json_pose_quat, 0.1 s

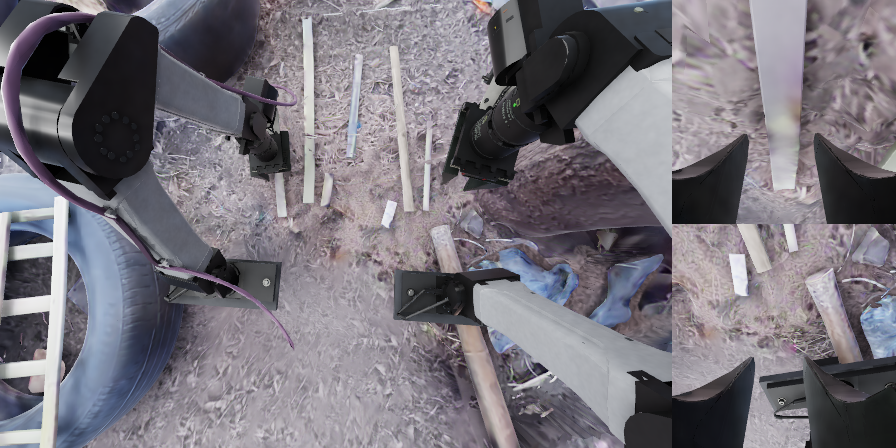R 197 -190 230, 13 -4 -99, -23 -97 1, 36. L 268 181 9, 12 2 -99, 15 -99 0, 50. Camera 45 -15 639, 16 5 -99, 6 -100 -4
{"right": {"position": [0.197, -0.190, 0.230], "rotation": [0.011, 0.991, -0.118, 0.066], "gripper": 0.036}, "left": {"position": [0.268, 0.181, 0.009], "rotation": [0.004, -0.995, -0.076, -0.060], "gripper": 0.050}}

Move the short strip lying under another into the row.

{"right": {"rotation": [0.011, 0.991, -0.118, 0.065], "gripper": 0.037}, "left": {"position": [0.268, 0.182, 0.006], "gripper": 0.044}}
